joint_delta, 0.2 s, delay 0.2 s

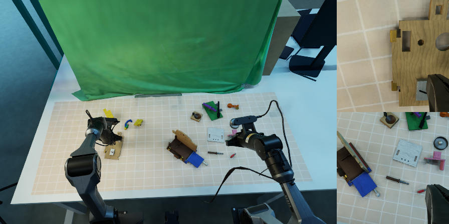R joints 13 62 -62 0 61 1, 270 -238 266, 56 11 -82, 20 -98 0, 0. L joints 4 105 -71 -3 55 17, 361 335 57, 7 -1 -100, -14 -99 0, 0. Camera -112 33 1027, 56 0 -83, -2 -100 -2

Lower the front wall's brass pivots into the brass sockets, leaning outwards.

L502505500499502500500
